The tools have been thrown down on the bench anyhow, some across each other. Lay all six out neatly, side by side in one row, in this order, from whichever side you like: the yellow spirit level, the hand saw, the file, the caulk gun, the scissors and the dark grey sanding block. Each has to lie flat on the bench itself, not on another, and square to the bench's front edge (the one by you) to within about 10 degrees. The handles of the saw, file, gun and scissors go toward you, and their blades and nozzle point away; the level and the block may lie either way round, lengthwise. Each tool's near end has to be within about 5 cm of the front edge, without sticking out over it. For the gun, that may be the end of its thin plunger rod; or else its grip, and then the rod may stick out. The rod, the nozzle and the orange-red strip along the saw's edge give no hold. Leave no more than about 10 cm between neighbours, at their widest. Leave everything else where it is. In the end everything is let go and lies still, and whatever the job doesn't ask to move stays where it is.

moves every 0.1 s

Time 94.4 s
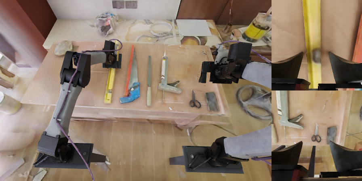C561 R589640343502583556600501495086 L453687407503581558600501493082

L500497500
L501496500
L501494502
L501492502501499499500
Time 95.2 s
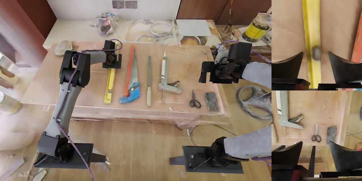C561 R589640343502583556600501495086 L453685405503582557600501492082

L496410486508499497500
L494405475508499497500
L490410458506499498500
L487419447504499498500
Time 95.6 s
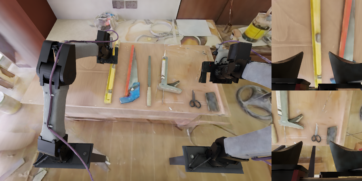C561 R589640343502583556600501495086 L450660394504581559600501492082

L485433437501499499500
L484443432500499499500
L483459430499499499500
L483472428499499499500
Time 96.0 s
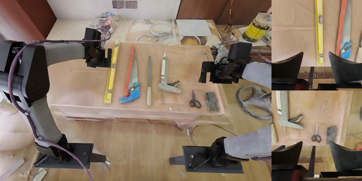C561 R589640343502583556600501495086 L445646374503582556600501492082

L484484433
L485490438500499499500
L489492453
L492491466502499499500
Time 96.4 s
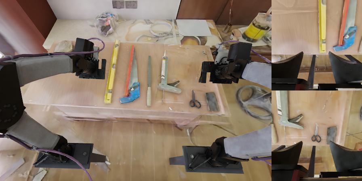C561 R589640343502583556600501495086 L440643351503585553600502492082

L495492479503499499500
L497493487503499499500
L498494492503499498500
L498494495503499498500
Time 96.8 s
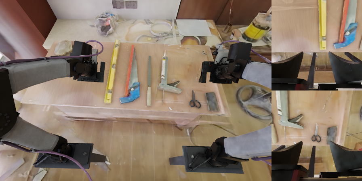C561 R589640343502583556600501495086 L439643348503585553600502492082

L498493497503498498500
L498492498503498499500
L498492498503498499500
L499494499503499499500
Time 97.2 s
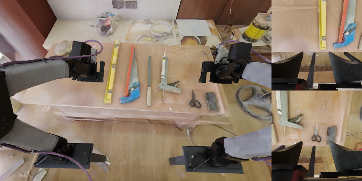C561 R589640343502583556600501495086 L439642347503584554600501493082

L499497499
hold
hold
hold
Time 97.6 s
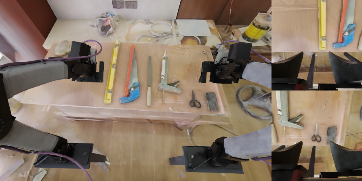C561 R589640343502583556600501495086 L439641347504583555600500493082

hold
hold
hold
hold
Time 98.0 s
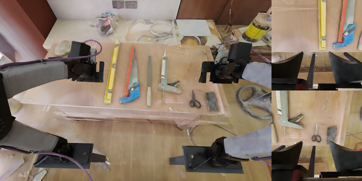C561 R589640343502583556600501495086 L439641347504583555600500493082

hold
hold
hold
hold
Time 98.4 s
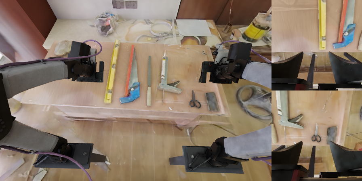C561 R589640343502583556600501495086 L439641347504583555600500493082

hold
hold
hold
hold
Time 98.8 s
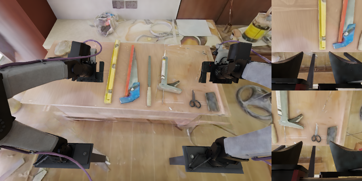C561 R589641343502583556600501495086 L439641347504583555600500493082

done
